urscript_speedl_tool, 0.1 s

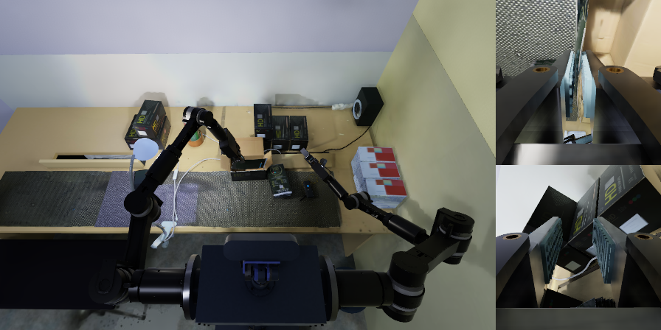R 274 1134 777, -42 18 89, 59 80 12, 27. L -48 1065 694, 33 94 8, -13 -4 99, 6. Camera 1300, -1 85 53, 100 2 0

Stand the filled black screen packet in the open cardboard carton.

speedl(in_tool([0.000, 0.000, 0.000, 0.00, 0.00, 0.00]), a=5) # right
rq_move(172) # right
speedl(in_tool([0.000, 0.026, 0.004, 0.00, -0.03, 0.10]), a=5) # left
rq_move(242) # left
